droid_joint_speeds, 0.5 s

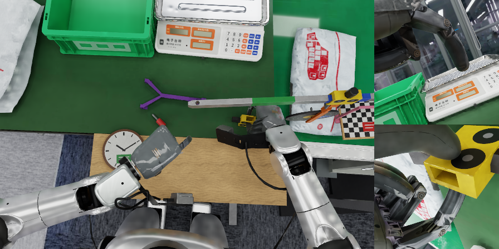R joints -21 -13 30 -82 68 34 9, 418 -185 44, 1 -1 -100, 100 -5 1, 19, tips 65 141 101, 66 141 131, 26 100 80, 22 99 84, 8 124 87. L joints -25 19 -70 -101 -76 -9 20, 305 10 163, 54 -28 -79, -52 63 -58, 68, tips 47 -113 134, 25 -157 151, -11 -109 87, -17 -112 85, -26 -133 88. Camera 209 -22 908, 20 2 -98, 9 -100 0

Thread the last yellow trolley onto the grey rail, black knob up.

[-0.02, 0.03, -0.05, -0.35, -0.06, 0.37, 0.13, 1.00, 0.000, 0.000, 0.000, 0.000, 0.000, 0.000, 0.000, 0.000, 0.000, 0.000, 0.000, 0.000, 0.000, 0.000, 0.000, 0.00, 0.00, 0.00, 0.00, 0.00, 0.00, 0.00, 0.34, 0.000, 0.000, 0.000, 0.000, 0.000, 0.000, 0.000, 0.000, 0.000, 0.000, 0.000, 0.000, 0.000, 0.000, 0.000]
